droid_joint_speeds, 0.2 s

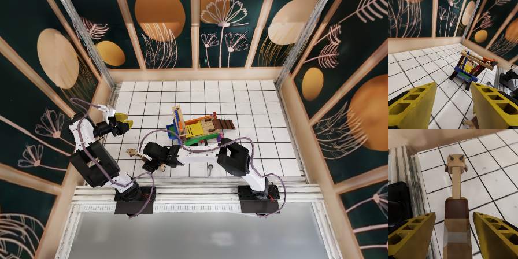R joints 77 123 91 -14 4 4, 153 242 86, 24 64 -73, 94 -35 0, 62. L joints 37 85 66 -73 75 75, 291 320 245, 56 -79 -26, -73 -62 30, 54. Camera -182 3 951, 51 1 -86, -1 -100 -1

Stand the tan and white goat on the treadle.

[0.00, 0.02, -0.02, 0.04, 0.00, 0.00, 0.33, 0.00, 0.00, 0.00, -0.01, 0.00, 0.00, 0.42]
